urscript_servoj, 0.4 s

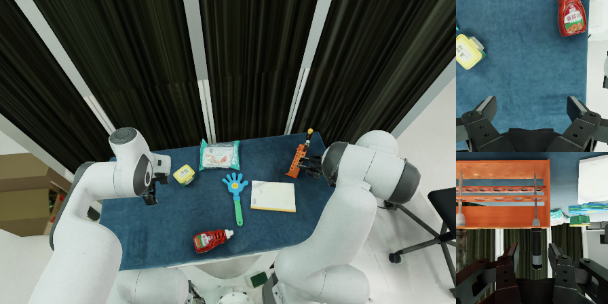R joints -22 30 -19 -125 79 93 -20, 504 -379 119, 48 83 -28, -87 50 0, 38. L joints -1 -41 1 -155 1 113 45, 325 253 299, 0 1 -100, -100 1 0, 85. Camera -88 -3 1115, 57 -2 -82, -7 -100 -2
servoj([-0.3884, 0.5244, -0.3247, -2.1757, 1.3859, 1.6249, -0.3440]) # right
rq_move(142) # right
servoj([-0.0113, -0.7241, 0.0102, -2.6990, 0.0150, 1.9759, 0.7865]) # left
rq_move(0) # left

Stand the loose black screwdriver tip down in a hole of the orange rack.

servoj([-0.4161, 0.5035, -0.3579, -2.1708, 1.3377, 1.5863, -0.3314]) # right
rq_move(19) # right
